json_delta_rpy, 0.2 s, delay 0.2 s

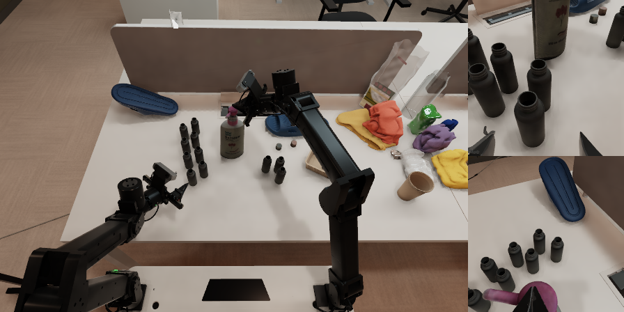R 511 4 276, 36 83 -43, 92 -40 0, 0. L 330 186 110, 73 -59 -35, -63 -78 2, 54. Camera -85 21 863, 57 -2 -82, 0 -100 2

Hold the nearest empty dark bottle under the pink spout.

{"left": {"position": {"x": 3.1, "y": 3.4, "z": -0.3}}}
